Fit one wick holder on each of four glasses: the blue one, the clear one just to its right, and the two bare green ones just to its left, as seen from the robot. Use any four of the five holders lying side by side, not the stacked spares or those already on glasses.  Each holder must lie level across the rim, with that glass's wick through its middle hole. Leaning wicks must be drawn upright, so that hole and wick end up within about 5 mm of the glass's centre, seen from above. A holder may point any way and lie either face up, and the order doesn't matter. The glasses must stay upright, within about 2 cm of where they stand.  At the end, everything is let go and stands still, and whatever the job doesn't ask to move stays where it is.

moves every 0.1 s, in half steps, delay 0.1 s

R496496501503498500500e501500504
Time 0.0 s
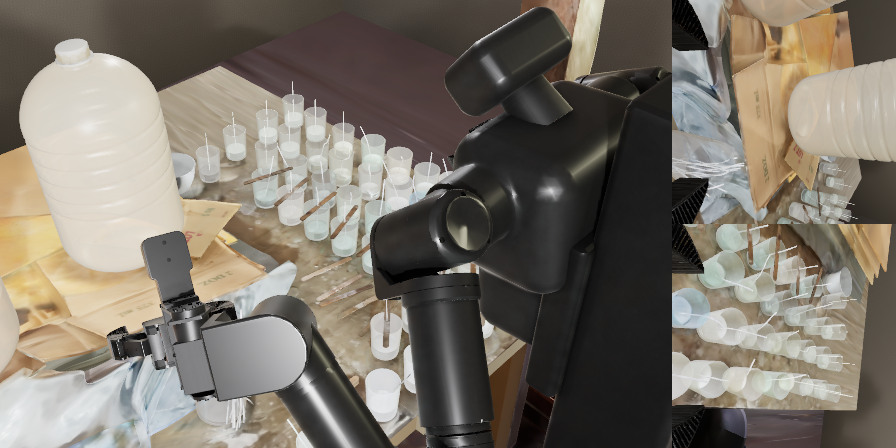C538 R556733612429558541549499587105e639722524 L439700457467557575592500539105e524700388

R484482506508494501500e503500516
R468466512516488500500e506498534
R448446516523482499500e508496554
R431428515531476499500e508492570
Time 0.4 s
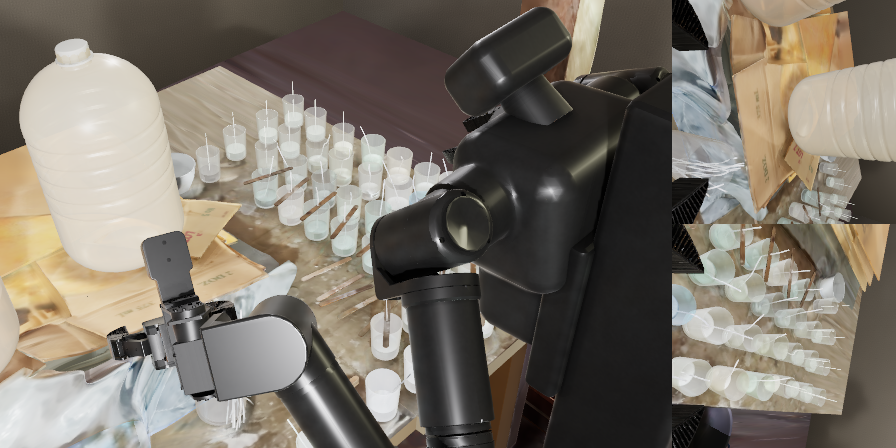C538 R550726614427554541542490590105e640720530 L439700457467557575592500539105e524700388

R419412510540472500500e510486581
R411404501544468499500e511476591
R403396486547464499500e510466603
R403392474551460498500e511454610
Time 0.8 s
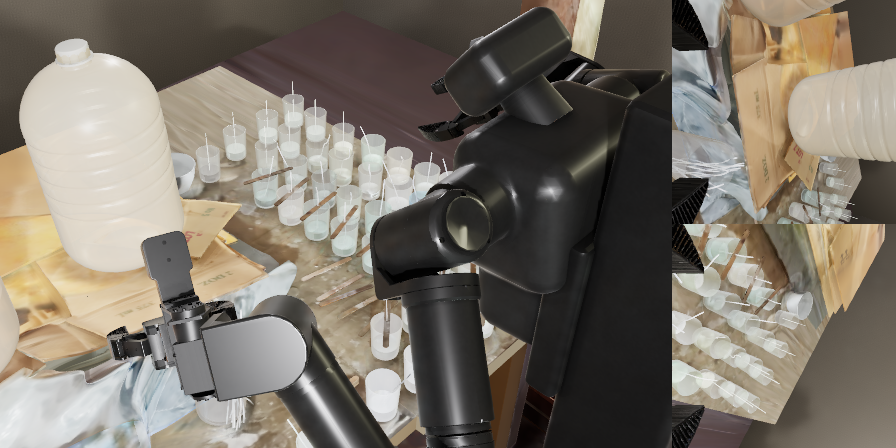C538 R532706615418542539522461589105e642715548 L439700457467557575592500539105e524700388

R404394457554458495500e511440613
R409404444556458494500e508426613
R417416429557456493500e510412606
R430434420555456489500e512398599
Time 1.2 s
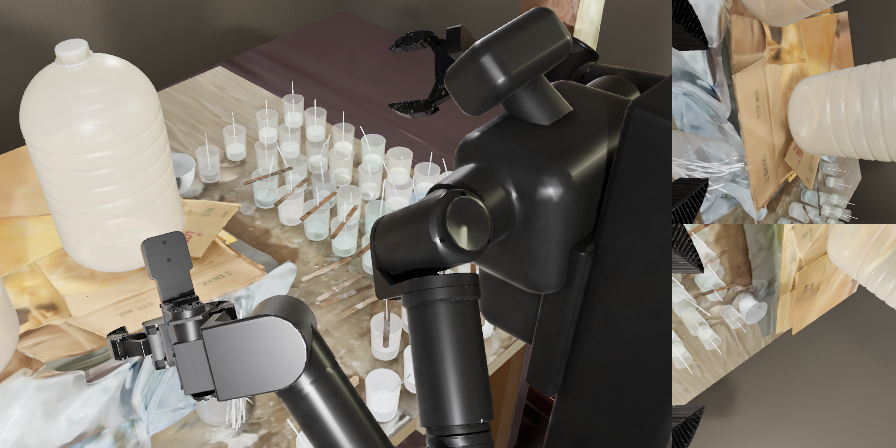C538 R514686604409532527495428569105e645701569 L439700457467557575592500539105e524700388

R446454417553458488500e513384587
R463474421553460485500e515374572
R482496428549464481500e516366555
R500510442545468479500e519360537
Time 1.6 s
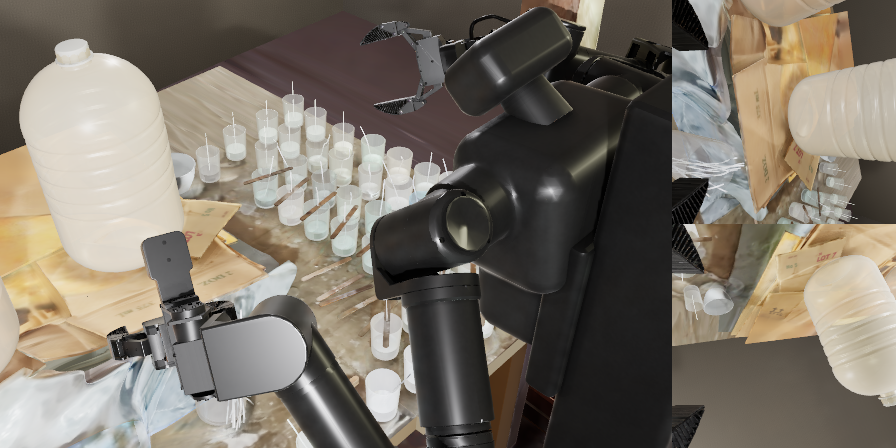C538 R505679588407534512471410532105e648676584 L439700457467557575592500539105e524700388

R516522454541470477500e523358517
R529530472538474477500e524360497
R542534490533482477500e524364482
R555532508527488476500e527370464
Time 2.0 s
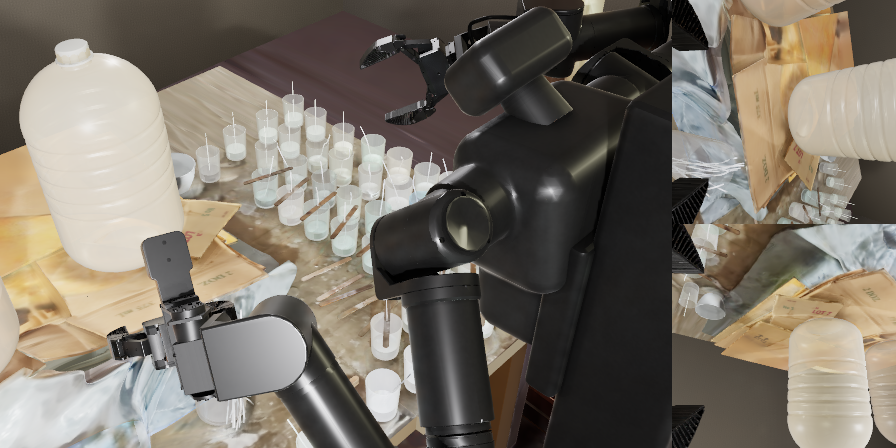C538 R510685580412546505454411500105e653649585 L439700457467557575592500539105e524700388

R563530514524490476500e524382452
R566524527521496479500e524396439
R569518533517500483500e521408433
R569512533514504485500e520422429
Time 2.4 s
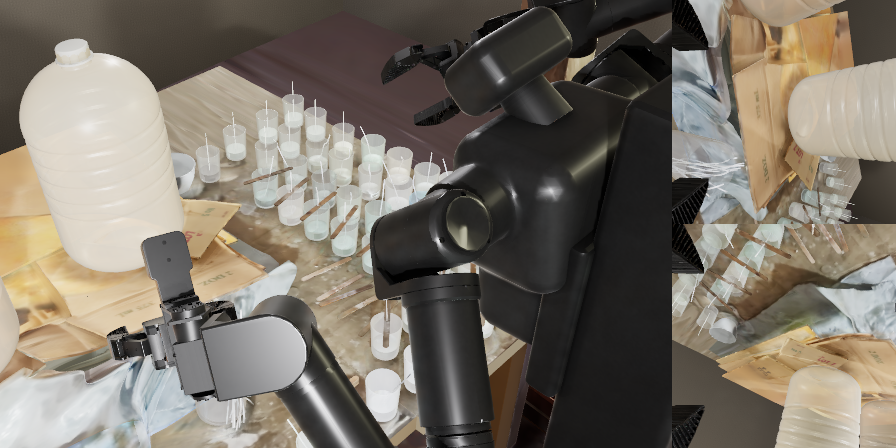C538 R524690583419558508441421485105e657627575 L439700457467557575592500539105e524700388

R566504533511506485500e519436430
R559500525508506488500e514448434
R549496526508506493500e511460443
R541496520505506496500e509470452
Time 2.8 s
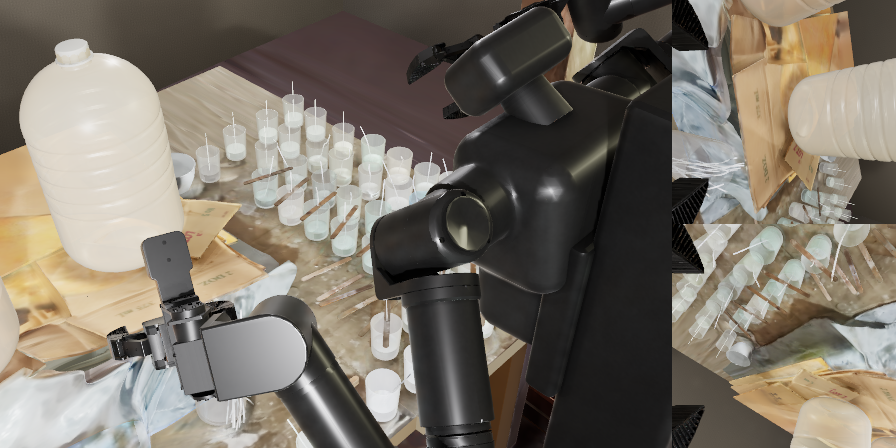C538 R536690589425564515434427482105e660615562 L439700457467557575592500539105e524700388

R530496513502506496500e507480465
R516496510e503490479
R507498505e501496492
hold
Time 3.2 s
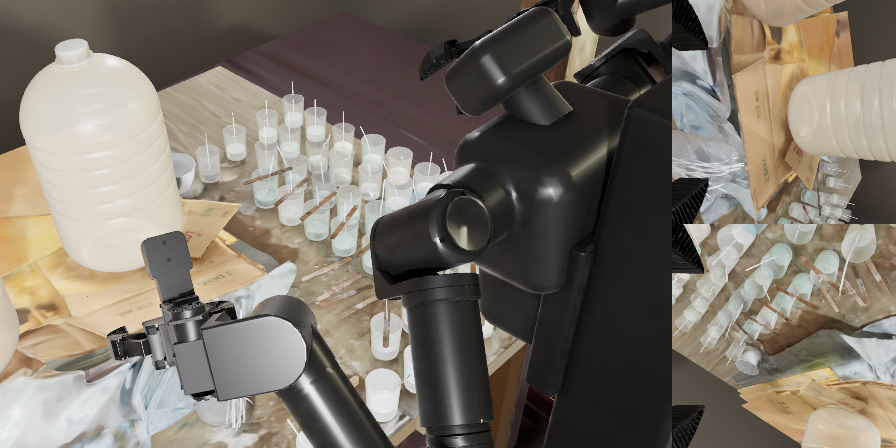C538 R540690591426565517432428483105e661612557 L439700457467557575592500539105e524700388

hold
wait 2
R501500502502498499500e499498498
R501504502505496496500e493492501
R501506504509492492500e484482503
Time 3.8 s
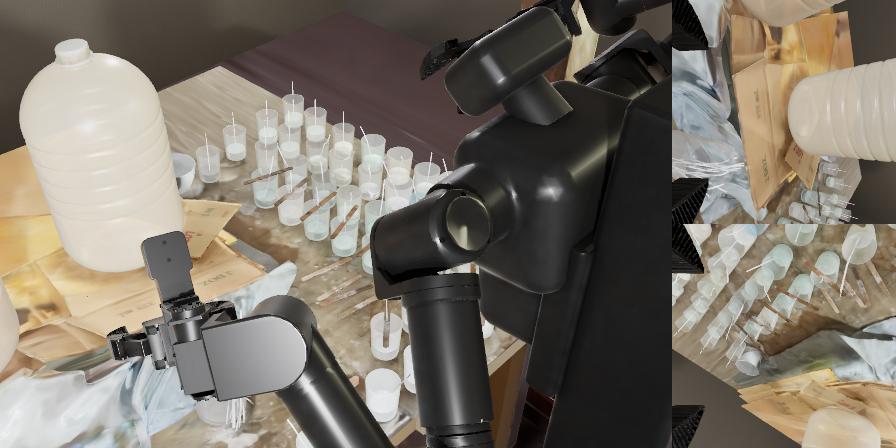C538 R540690591427566517432429481105e660610557 L439700457467557575592500539105e524700388

R503510503512484487500e476474505
R503514503515480481500e465466509
R503520503520476477500e455462513
R504526499520470472500e445458516
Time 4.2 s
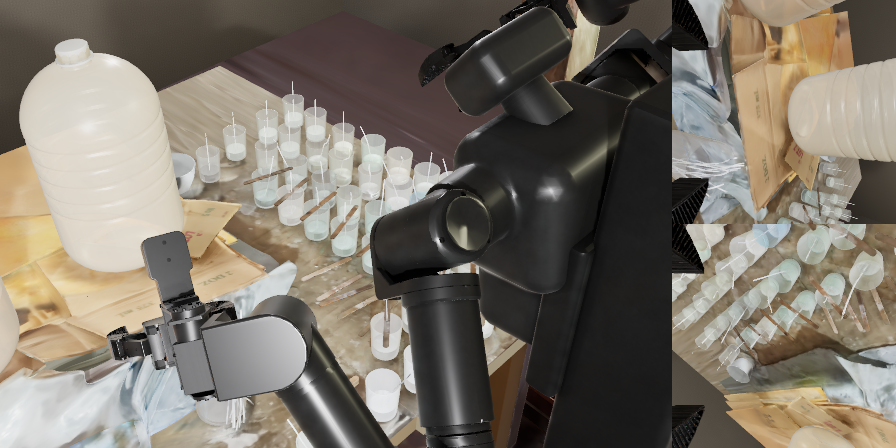C538 R540693591433572516428441464105e654605558 L439700457467557575592500539105e524700388

R505532496521464469500e435456523
R503536497522458465500e425458526
R502542490521454460500e413462531
R499546487521450460500e403468535
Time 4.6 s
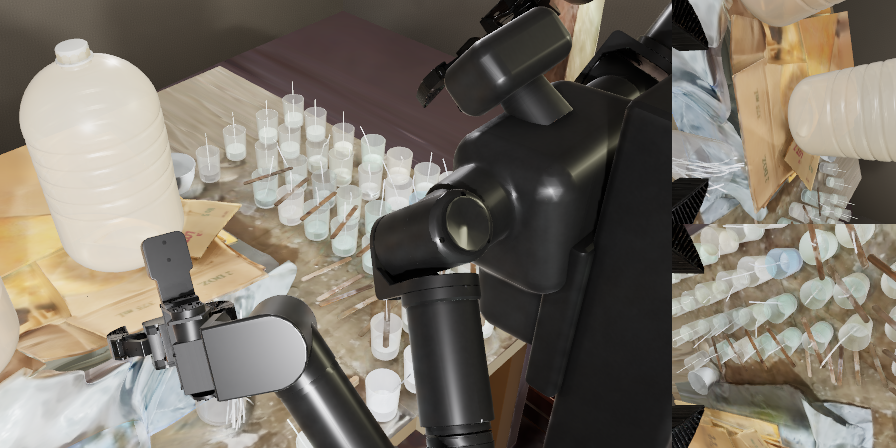C538 R542700590449585510431467436105e639597563 L439700457467557575592500539105e524700388

R495550483520446459500e395476538
R492552478517442459500e388486542
R485554473515440460500e381498543
R480556467514438461500e378512543
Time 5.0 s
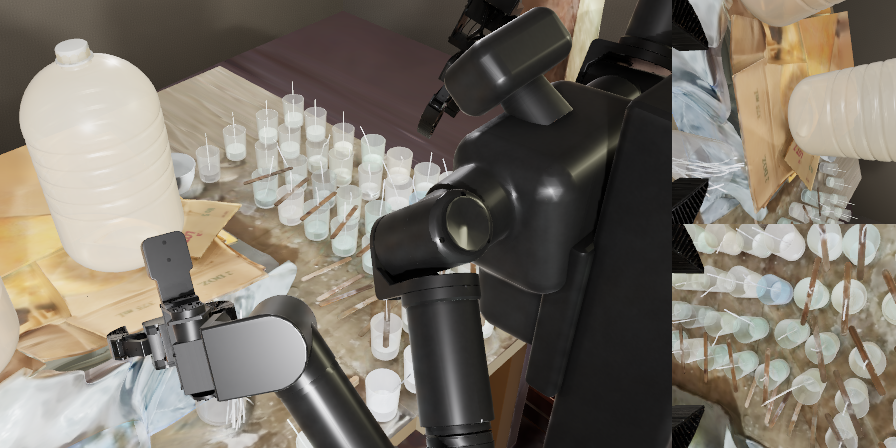C538 R541710587473596507458495410105e617594570 L439700457467557575592500539105e524700388

R471556461511438464500e378526543
R462556456508438469500e380538542
R452556449506438473500e384550538
R449554438503442479500e389560534
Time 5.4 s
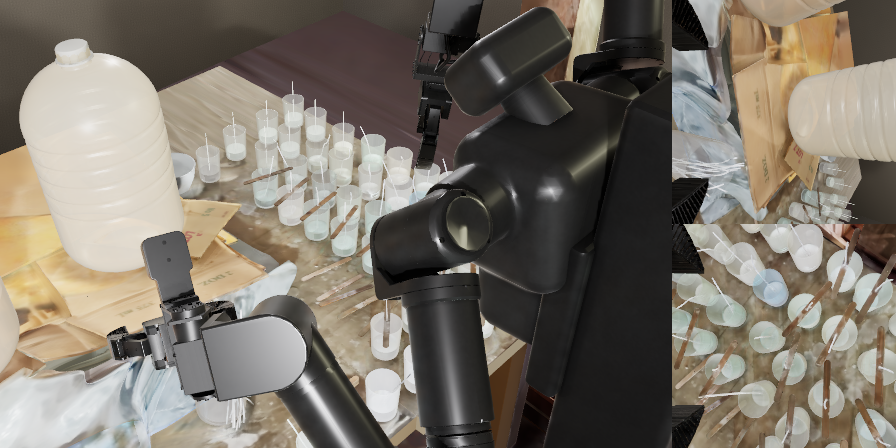C538 R535720580493599508502508400105e594600578 L439700457467557575592500539105e524700388

R442552431500446484500e396568527
R440550425498450489500e405574522
R437544419495456491500e414578517
R442538418493462495500e424580510
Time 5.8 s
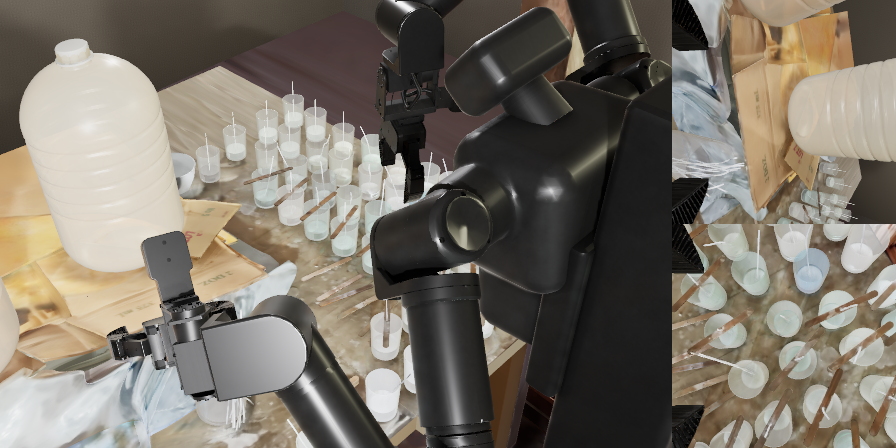C538 R523730567500600507538507408105e575613582 L439700457467557575592500539105e524700388

R443534420492468499500e437576507
R448528423491474502500e447572504
R455522430491478502500e455566500
R463516439491482502500e463558498
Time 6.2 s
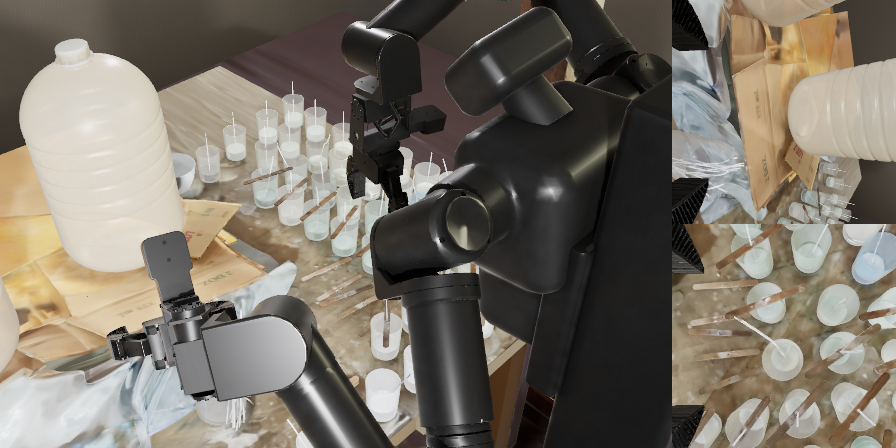C538 R513735553499600503556503417105e563627583 L439700457467557575592500539105e524700388

R471512448493488501500e472548498
R478508463493492501500e479536497
R486504478e490520498
R495502491e497508500
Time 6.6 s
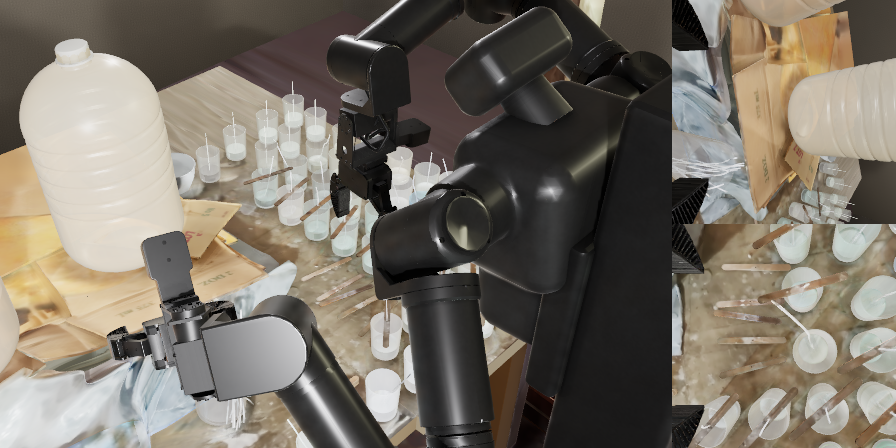C538 R508737546498600499561500420105e559634583 L439700457467557575592500539105e524700388

hold
hold
hold
hold
R491540492498498504460
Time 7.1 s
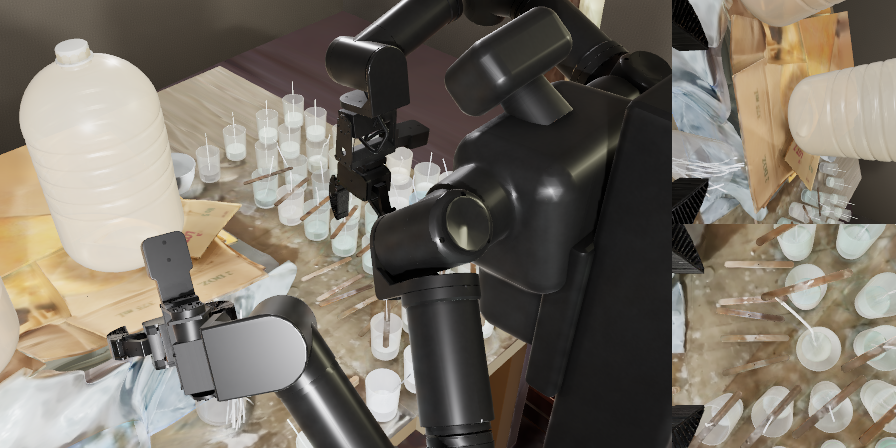C538 R508737545498600498561500421105e558637583 L439700457467557575592500539105e524700388

R481582485497498505460
R493606480496498501460
R495606486496498501460
R501602492497500500460
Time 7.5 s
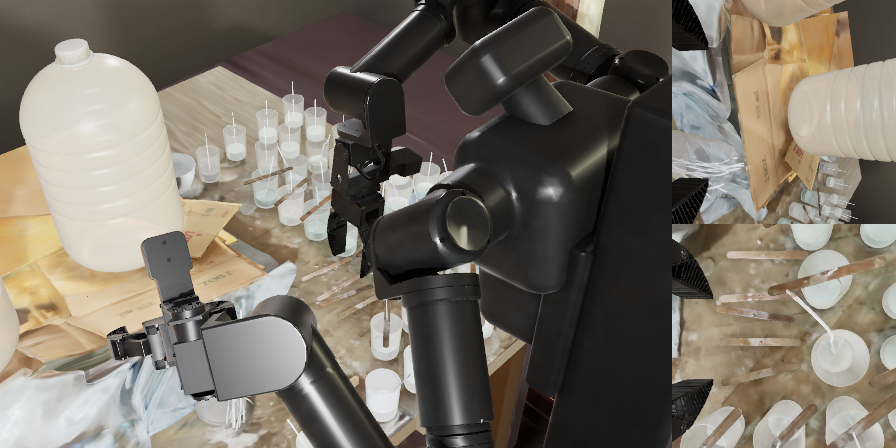C538 R503755543493600496562501422060e555647583 L439700457467557575592500539105e524700388

R506600492499502498460e492584494
R506580495500500497470e495574494
R508560491497500497484
R501528492497500500494
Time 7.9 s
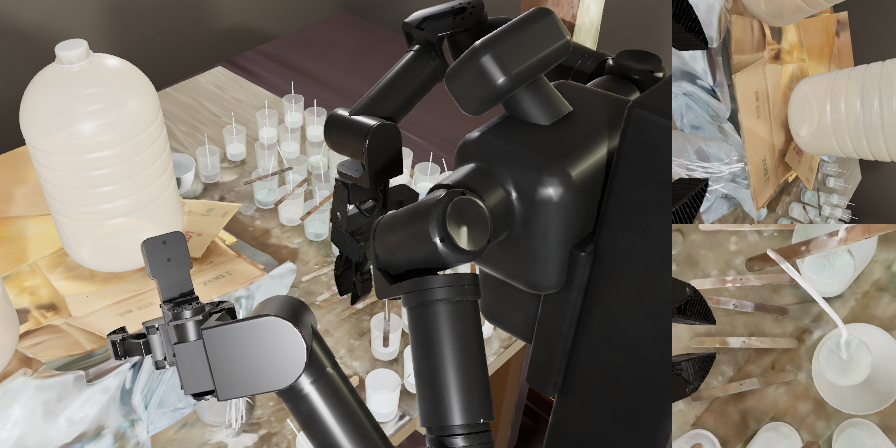C538 R504771542494600496562501422020e554659582 L439700457467557575592500539105e524700388

R503512497
hold
hold
hold
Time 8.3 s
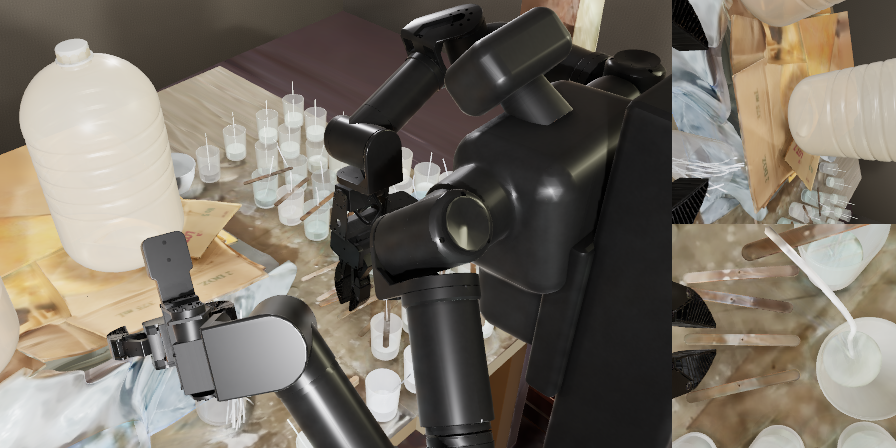C538 R504773542494600496562500422019e555662582 L439700457467557575592500539105e524700388

R503514500498502501500
R504524502495502504500
R505522503
R507514502e514522507
R505510496e511524504
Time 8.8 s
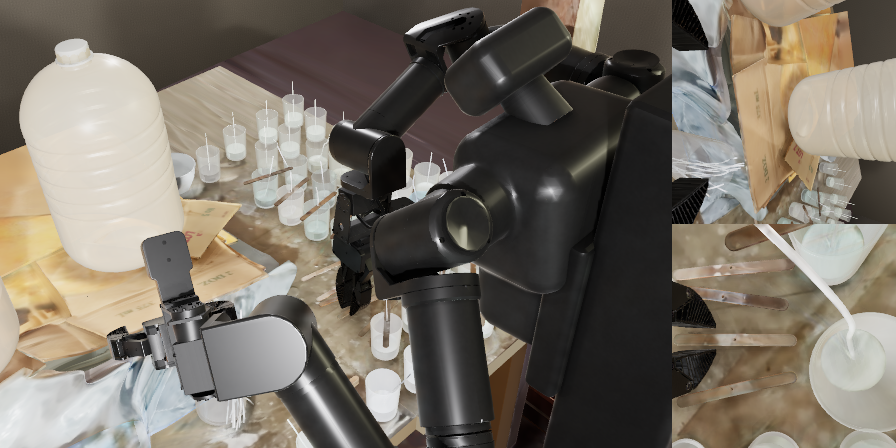C538 R504776542492600494562501422019e556664583 L439700457467557575592500539105e524700388

R506510492
R506508492498500501490
R505506493498500501490
R506506492499500498493
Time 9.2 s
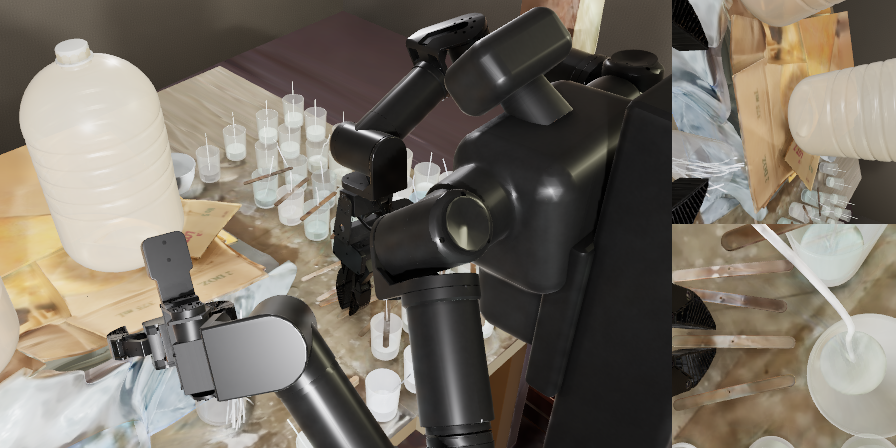C538 R504777543490599495561502421011e557666583 L439700457467557575592500539105e524700388

R509506489
R509506489
R509506489
R509506489
R508502491494500500500
R506498495494500502500
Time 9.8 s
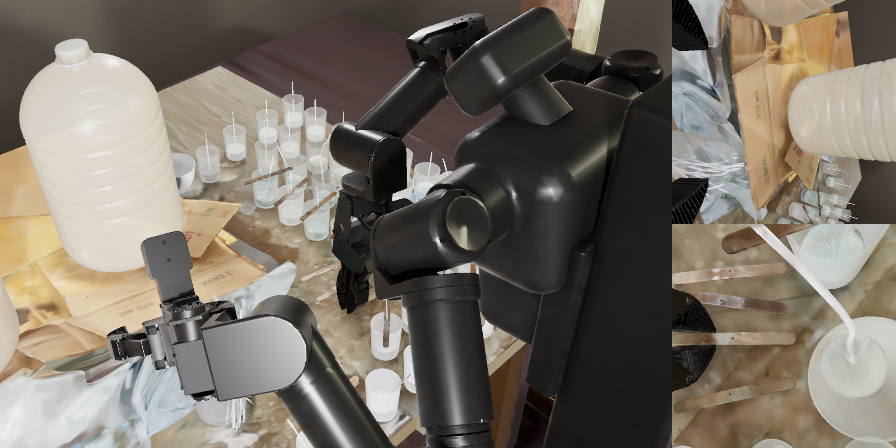C538 R504777542490599494561501421010e558666584 L439700457467557575592500539105e524700388

R506496498494500505500
R503494500492500507500
R502466499498500501500e513494512
R502438499503500495500e496478501
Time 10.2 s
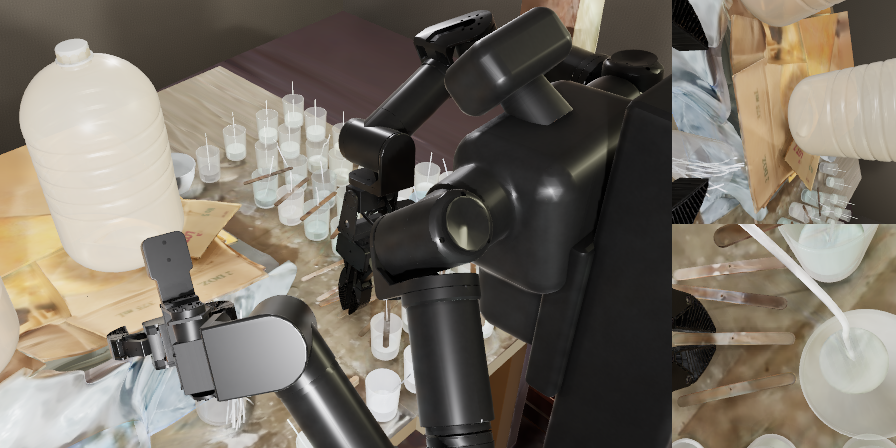C538 R505774543489599491561500421010e561665587 L439700457467557575592500539105e524700388

R492406494
R489388502
R491378511
R496374517503496503500
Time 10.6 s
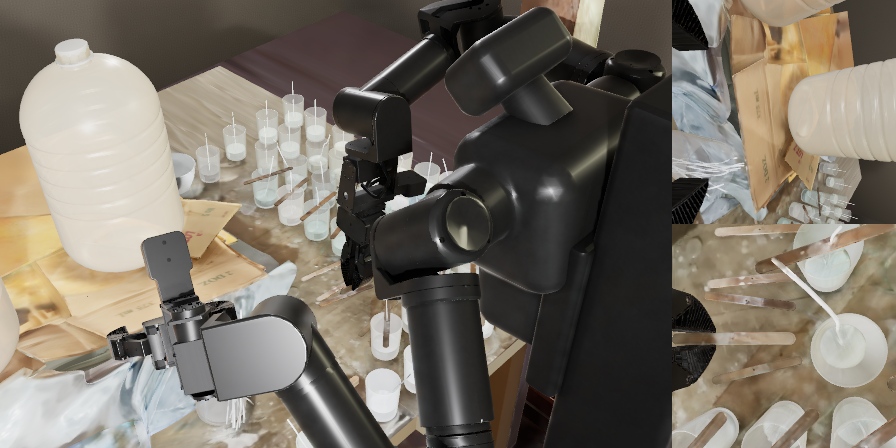C538 R506754541491599491561498421010e562655588 L439700457467557575592500539105e524700388

R514386543504486502500
R531400563504480502500e559410525
R533426562504484502500e559416522
R526442551507486502500
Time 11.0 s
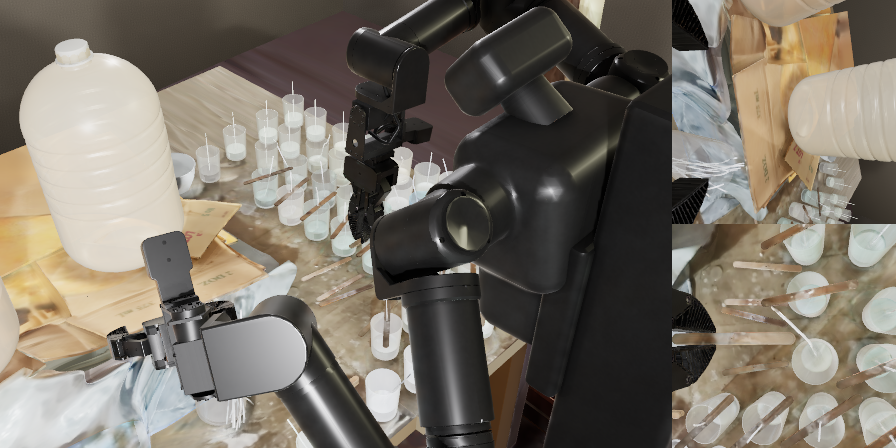C538 R510736549492599491569499427010e568642592 L439700457467557575592500539105e524700388

R517470528503494500500
R505490509
hold
hold
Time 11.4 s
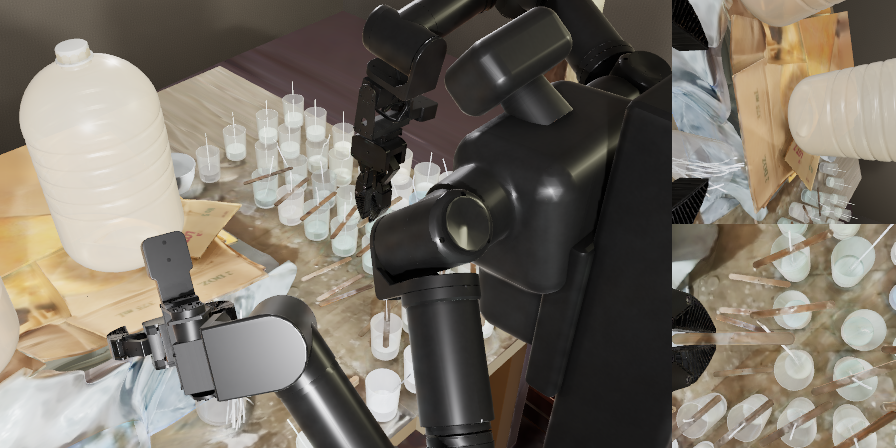C538 R512731554492599492572500430010e574636593 L439700457467557575592500539105e524700388

hold
R497500503e499498498
R492506509501500502500e500494497
R486514517503500503500e500488497
R481520527502500506500e502484496
R476526539504500507500e505478496
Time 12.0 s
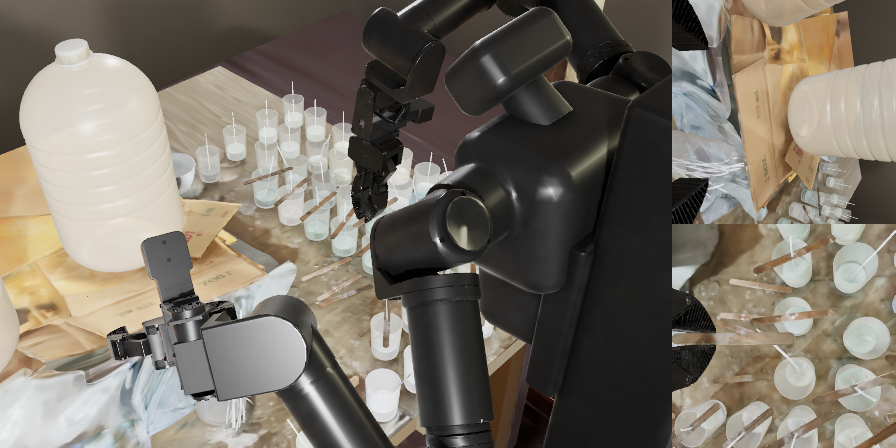C538 R509733557489599493572503431010e574634593 L439700457467557575592500539105e524700388

R478528554507500508500e506474495
R480530565507498508500e508472493
R484528575507494508500e510468494
R494526587509492508500e513466494
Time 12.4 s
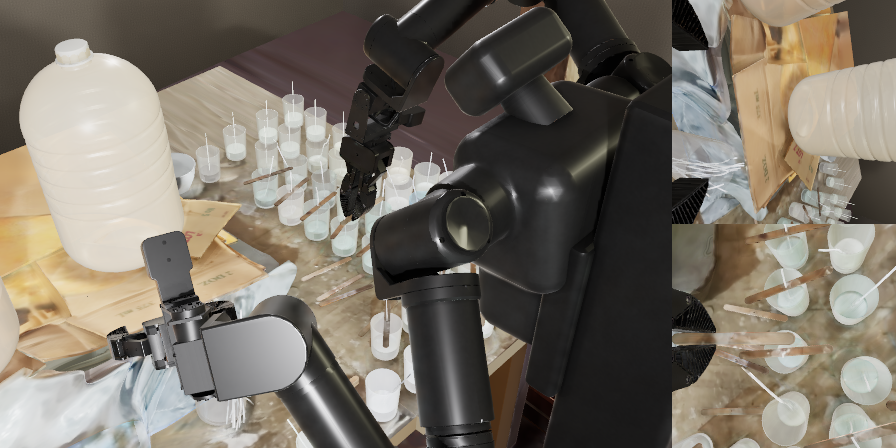C538 R504739568482598495574510433010e576628592 L439700457467557575592500539105e524700388

R505522597510492505500e516464491
R517518602510490502500e518462490
R530512607510488502500e521460490
R548506607509486498500e525458489
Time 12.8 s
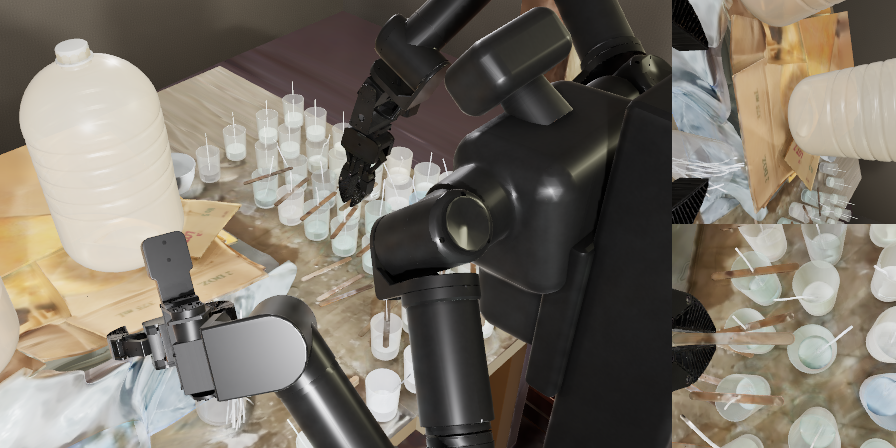C538 R506743587478598499579517441010e579621590 L439700457467557575592500539105e524700388

R567498607509484495500e526458488
R580492603508484493500e529460488
R594486596506486489500e531462486
R603482585505488488500e529464485
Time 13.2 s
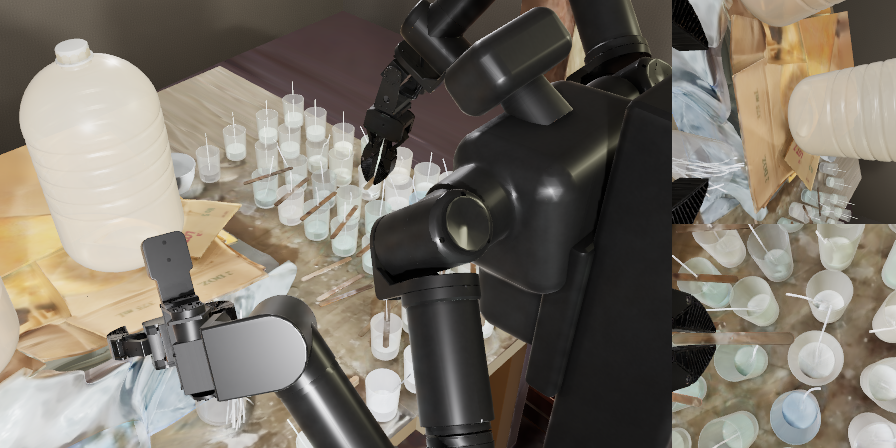C538 R521742606483599500587515453010e585614588 L439700457467557575592500539105e524700388

R606478572502488487500e529466485
R611476563501490486500e528470486
R606474551501492486500e525472486
R595474539499494487500e522476486
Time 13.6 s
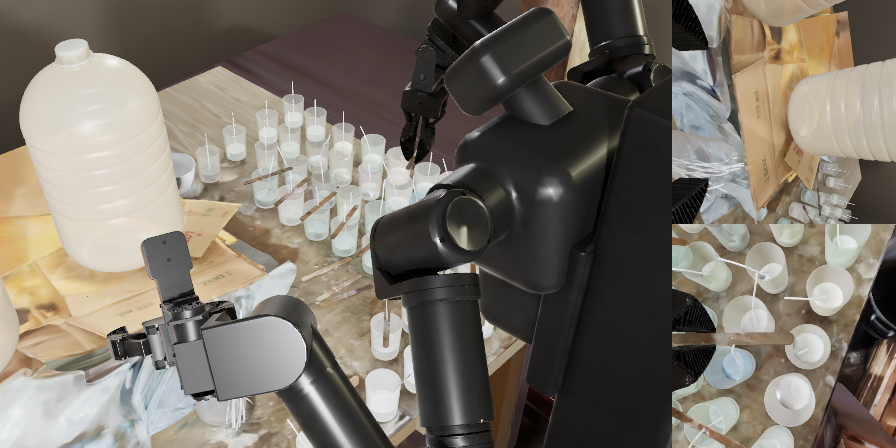C538 R542738617492600499592506461010e590608585 L439700457467557575592500539105e524700388

R579476529498494489500e518482490
R559482522499496490500e515488492
R534488515e509492495
R514494507e503496497
